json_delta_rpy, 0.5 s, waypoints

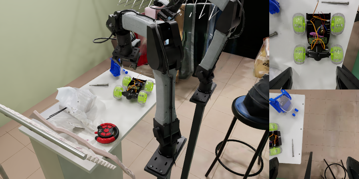R 280 -273 299, 46 1 -89, 2 -100 0, 98. L 301 26 190, 8 -30 -95, -98 -18 -3, 65. Camera -177 752 670, 43 -70 -58, -85 -52 0

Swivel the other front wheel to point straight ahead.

{"right": {"position": {"x": -0.1, "y": 0.0, "z": 0.0}}, "left": {"position": {"x": -7.1, "y": -4.2, "z": -1.5}, "rotation": {"roll": -0.4, "pitch": 1.6, "yaw": -0.6}, "grip": 0.67}}
